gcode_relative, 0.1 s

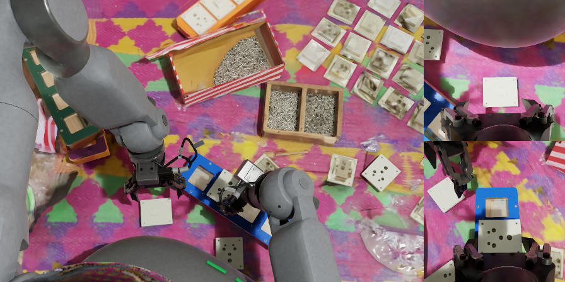R 363 109 87, 0 41 -91, 100 0 0, 75. L 255 234 78, -21 -18 -96, -63 78 0, 92. Camera 118 -9 1304, 25 17 -95, 55 -83 0

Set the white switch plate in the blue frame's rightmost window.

T1 G91 G1 X-0.1 Y0.4 Z-0.9 A0.0 B0.0 C0.0 S49.6
T2 G91 G1 X-1.1 Y0.8 Z-1.5 A0.1 B0.1 C-0.1 S92.2
